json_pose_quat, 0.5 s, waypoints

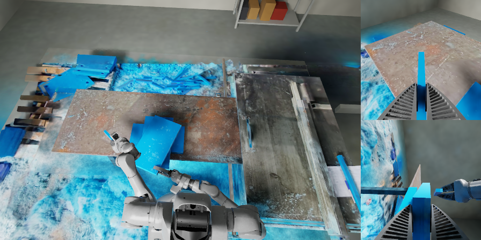R 337 213 89, 35 93 -10, 3 10 99, 36. L 492 510 163, 49 56 -67, 76 -65 0, 16. Camera -118 47 1459, 53 2 -85, 6 -100 1
{"right": {"position": [0.337, 0.213, 0.089], "rotation": [0.123, 0.133, 0.731, 0.658], "gripper": 0.036}, "left": {"position": [0.492, 0.510, 0.163], "rotation": [0.168, -0.830, -0.381, -0.372], "gripper": 0.016}}

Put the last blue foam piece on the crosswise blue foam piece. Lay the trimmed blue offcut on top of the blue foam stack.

{"right": {"position": [0.335, 0.216, 0.078], "rotation": [0.119, 0.132, 0.731, 0.659], "gripper": 0.026}, "left": {"gripper": 0.002}}
